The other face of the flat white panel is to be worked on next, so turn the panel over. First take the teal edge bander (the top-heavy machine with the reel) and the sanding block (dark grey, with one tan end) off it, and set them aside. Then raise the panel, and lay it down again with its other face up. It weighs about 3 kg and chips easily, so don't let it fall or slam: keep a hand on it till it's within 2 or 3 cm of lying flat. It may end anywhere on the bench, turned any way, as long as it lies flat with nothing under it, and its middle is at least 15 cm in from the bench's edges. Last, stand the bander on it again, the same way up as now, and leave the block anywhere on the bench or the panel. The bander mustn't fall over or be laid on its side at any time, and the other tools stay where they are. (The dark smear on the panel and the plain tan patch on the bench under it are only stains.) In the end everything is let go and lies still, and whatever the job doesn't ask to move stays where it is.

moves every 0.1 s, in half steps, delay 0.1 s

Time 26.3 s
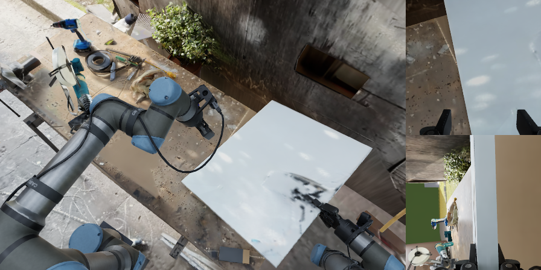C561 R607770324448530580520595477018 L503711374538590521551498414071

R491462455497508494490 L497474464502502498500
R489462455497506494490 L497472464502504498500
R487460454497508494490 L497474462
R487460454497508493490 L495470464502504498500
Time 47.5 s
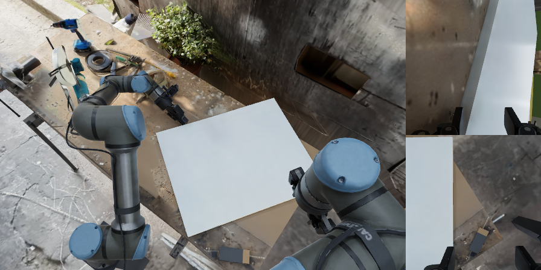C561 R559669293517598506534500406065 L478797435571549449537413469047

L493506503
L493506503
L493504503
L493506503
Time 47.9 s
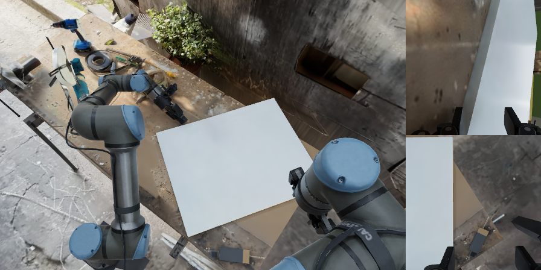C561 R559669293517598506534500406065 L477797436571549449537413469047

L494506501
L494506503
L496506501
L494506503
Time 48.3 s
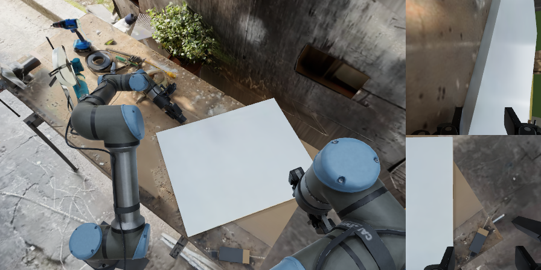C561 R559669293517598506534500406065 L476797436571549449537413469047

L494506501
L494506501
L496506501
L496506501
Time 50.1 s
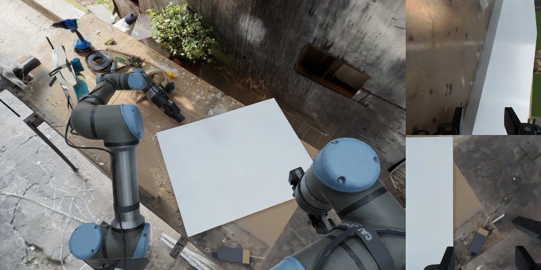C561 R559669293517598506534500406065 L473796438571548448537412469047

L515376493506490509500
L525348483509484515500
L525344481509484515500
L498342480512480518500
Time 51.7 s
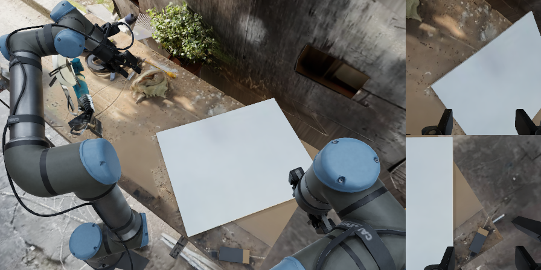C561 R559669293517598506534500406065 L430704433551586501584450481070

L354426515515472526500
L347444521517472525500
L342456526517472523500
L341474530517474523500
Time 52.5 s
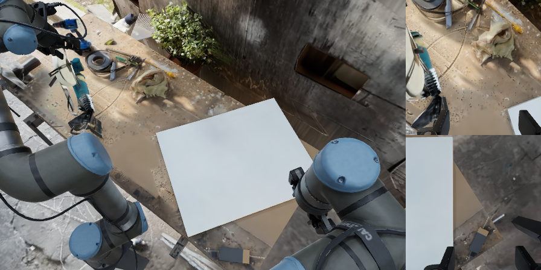C561 R559669293517598506534500406065 L375690442518594530598479505074

L363498530512478518500
L401498523509484515500
L426498516508488511500
L467500506503496504500
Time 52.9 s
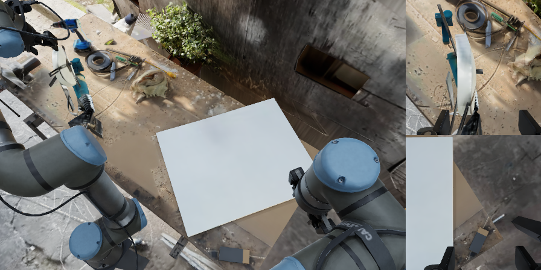C561 R559669293517598506534500406065 L352690447504593537598489516074

L484498503
hold
hold
hold
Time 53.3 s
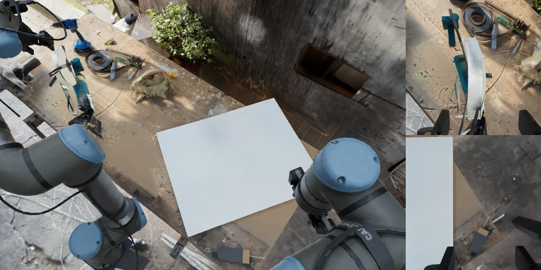C561 R559669293517598506534500406065 L349690448503592538598490517074

hold
L498520509
L493544518
L490576532502498500500
L489590539502498498500
L495594540
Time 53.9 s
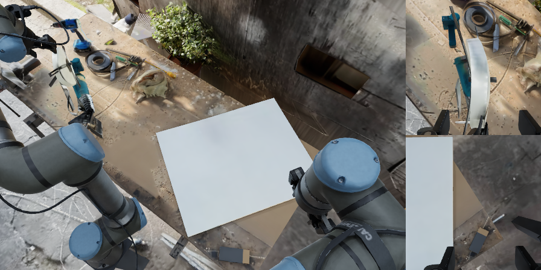C561 R559669293517598506534500406065 L348699452503592539598490517074

L499588539
L504574532
L503564526
L503546518
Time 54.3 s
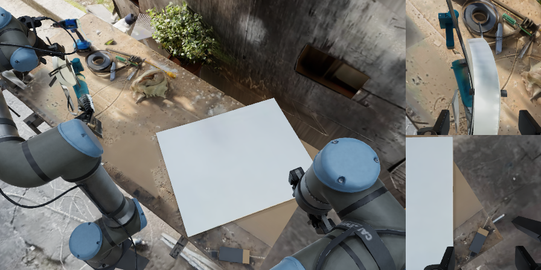C561 R559669293517598506534500406065 L347715458503592539598489518074

L503536514
L501518508500498500460
L501510504500498500460
L502502502500500500460
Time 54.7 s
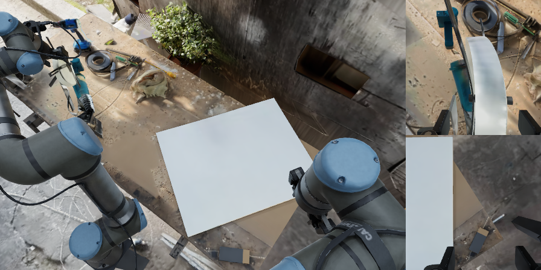C561 R559669293517598506534500406065 L347719460503592539598489518066

L502502500498500500460
L502502500498500500460
L500500500500500500466
L498500500500500500473
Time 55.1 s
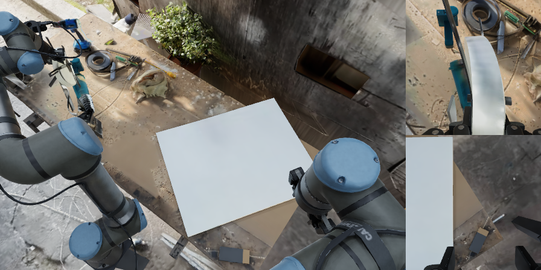C561 R559669293517598506534500406065 L348719460503592539598489518028

L498500500500500500472
L500500500500500500472
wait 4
L498488500
L500478500
L500460500
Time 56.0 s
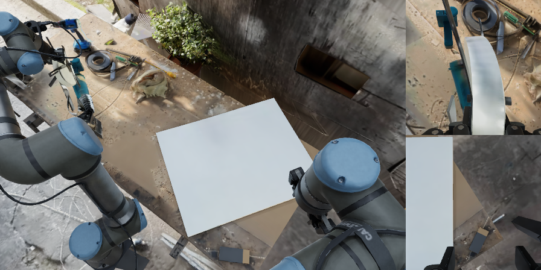C561 R559669293517598506534500406065 L348719460504592539598489518028

L498444500
L498434502
L500434500
L500440502
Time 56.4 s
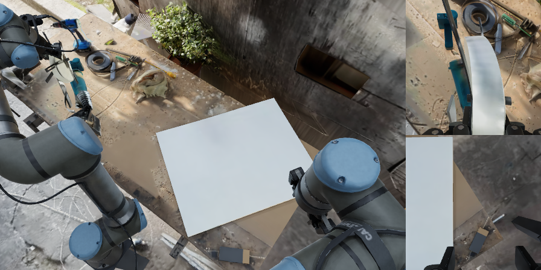C561 R559669293517598506534500406065 L348711460504592538598488518028

L500444500
L498464502
L500478502
L500492502
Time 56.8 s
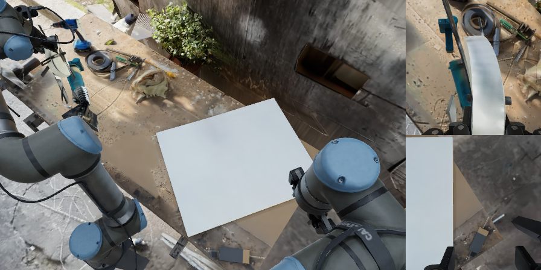C561 R559669293517598506534500406065 L348704460504592538598488518028

L500490500
L500490500
L500490500
L500492500
L500492500
L500494500
hold
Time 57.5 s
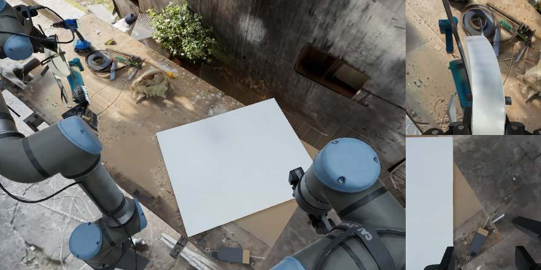C561 R559669293517598506534500406065 L348703460504592539598489518028

hold
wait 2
L517500493500504500490
L534500485500506500490
L564500474500512500490
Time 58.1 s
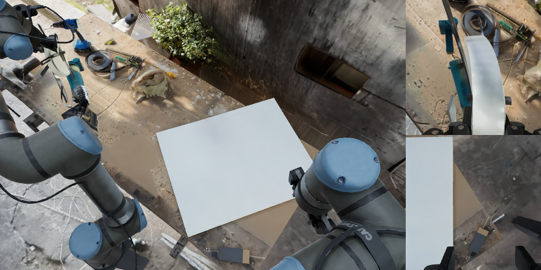C561 R559669293517598506534500406065 L349703460504592539598489517028

L581498466500514500490
L606498456500520500490
L617498449500524500490
L628498445500526500490
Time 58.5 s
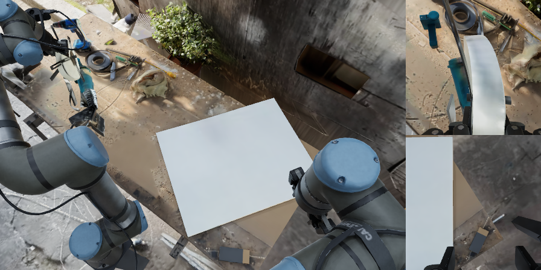C561 R559669293517598506534500406065 L364702453507592538599489508028

L630496443500526500490
L632498442500526500490
L630498443500526500490
L630500445500524500490
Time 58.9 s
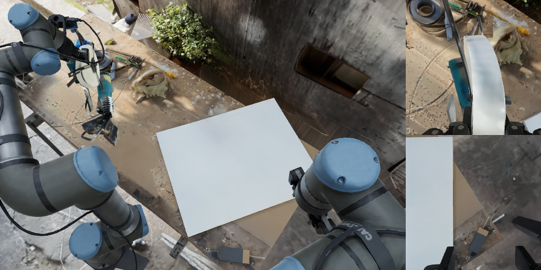C561 R559669293517598506534500406065 L387701443513592537599489492028

L632500444498524498490
L632500446498526498490
L633500448498528500490
L633502452500526500490
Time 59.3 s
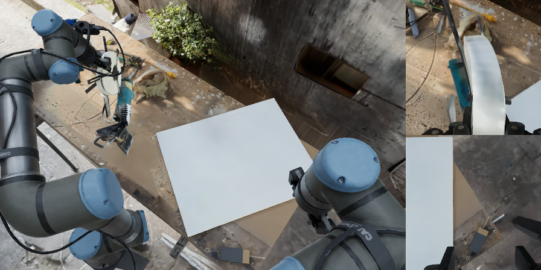C561 R559669293517598506534500406065 L410701433519592534597489477028

L636502454500526500490
L634504456500526500490
L637502460500528500490
L636504464500526500490
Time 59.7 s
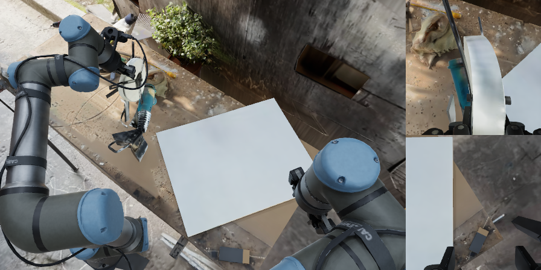C561 R559669293517598506534500406065 L434700425524592531591489461028

L636504466498526500490
L639504470498526500490
L638504474498528500490
L640506476500528500490
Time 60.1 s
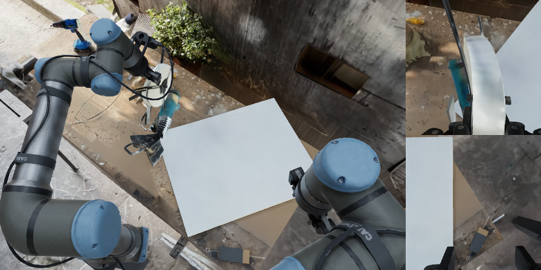C561 R559669293517598506534500406065 L459701418528592526584489447028

L639506480500528500490
L641508481500528500490
L640508486498528500490
L640508486500528500490
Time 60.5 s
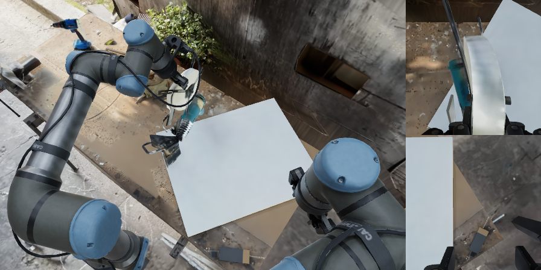C561 R559669293517598506534500406065 L484701414533592521573489433028

L640508486500526500490
L639510484500526500490
L640508486498528500490
L626516486498526500490
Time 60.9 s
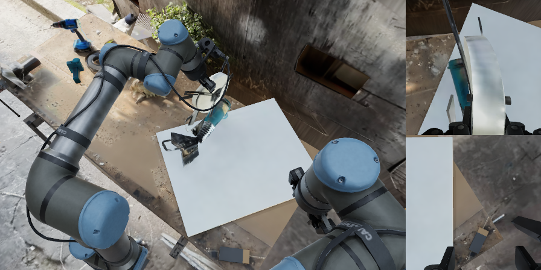C561 R559669293517598506534500406065 L508702412536592515561489422028

L613526487498522500490
L571546491500514500490
L540556496500508500490
L508556499
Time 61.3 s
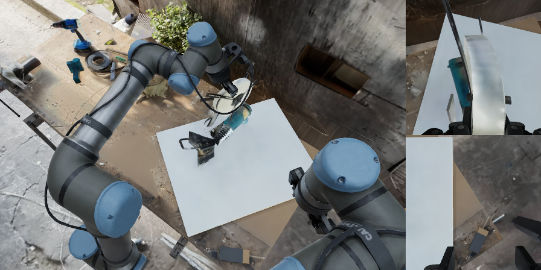C561 R559669293517598506534500406065 L526707409537592511551489415028

L504544499
L502534500
L502526500
L500518498
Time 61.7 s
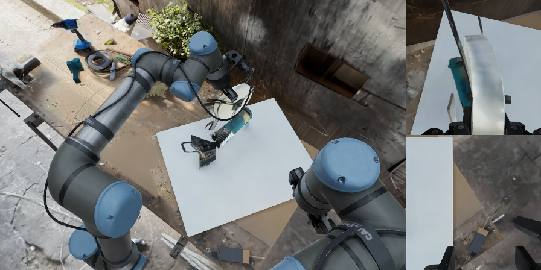C561 R559669293517598506534500406065 L527714409537592510550489414028

L500510500
L500506500
L500506500
L500506500
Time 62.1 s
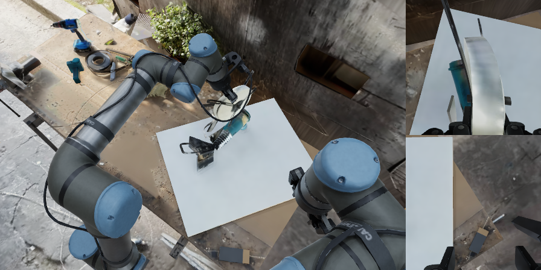C561 R559669293517598506534500406065 L527715409538592510550489414028

L500506500
L500506500
L500506500
L500506500500500500540
L500506500500500500540
L500506500498500500540
L500506498498500502539
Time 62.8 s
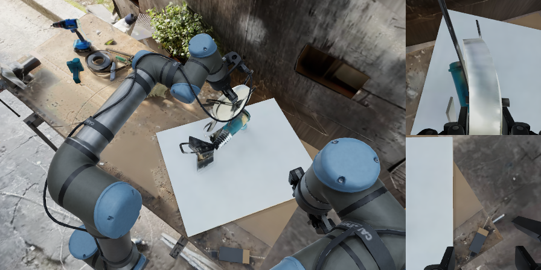C561 R559669293517598506534500406065 L527715410538592511550489414043

L500506498498500502526
L498504500500500500512
hold
hold
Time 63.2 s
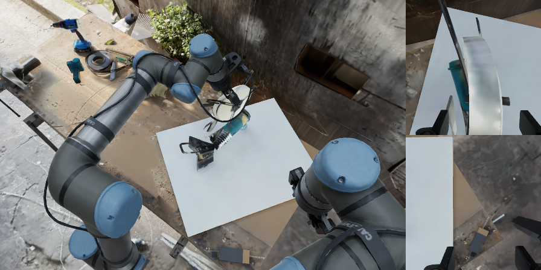C561 R559669293517598506534500406065 L527715409537592510550489414075

hold
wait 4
L495486497
L489470496
L477444494
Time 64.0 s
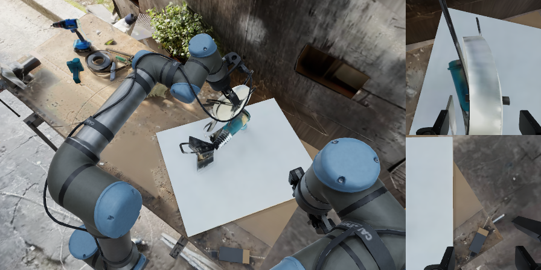C561 R559669293517598506534500406065 L526714409538592510550489414075

L470428493
L464414491
L464410491
L464412491
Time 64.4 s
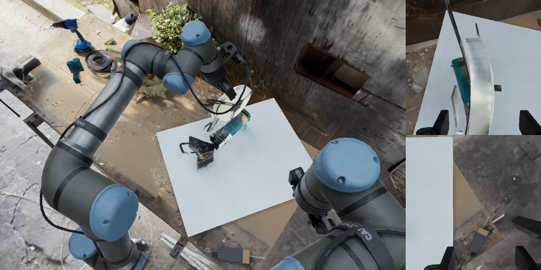C561 R559669293517598506534500406065 L521701408538592510550489414075

L468416492
L474436493
L481454495
L489478498
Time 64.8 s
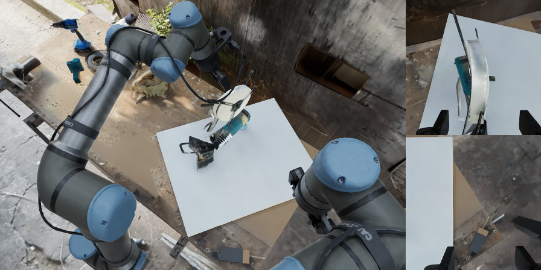C561 R559669293517598506534500406065 L515687406538592510550489414075

L496490499
hold
hold
hold
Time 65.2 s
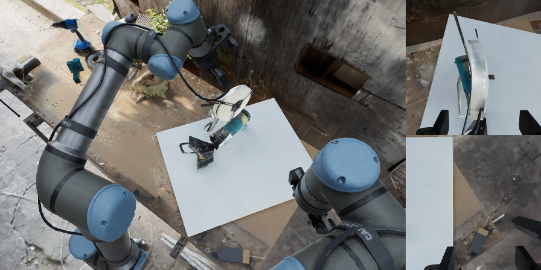C561 R559669293517598506534500406065 L515685406538592510550489414075

hold
hold
hold
hold
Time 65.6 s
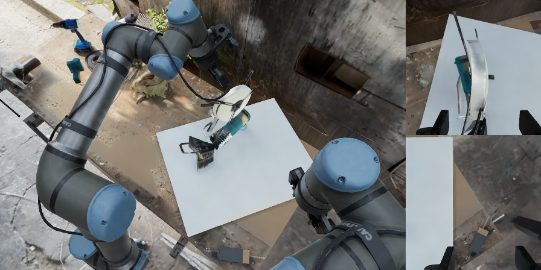C561 R559669293517598506534500406065 L515685406538592510550489414075

hold
hold
hold
hold
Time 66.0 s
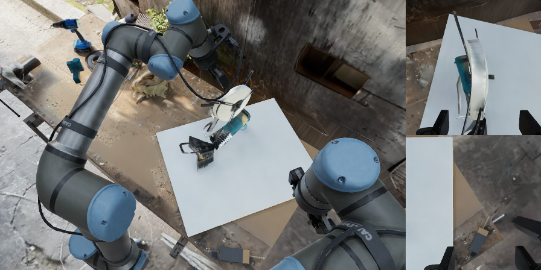C561 R559669293517598506534500406065 L515685406538592510550489414075

hold
hold
hold
hold
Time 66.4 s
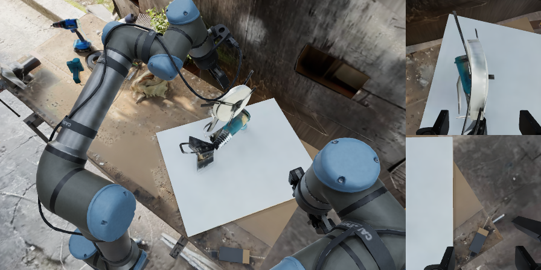C561 R559669293517598506534500406065 L515685406538592510550489414075

done
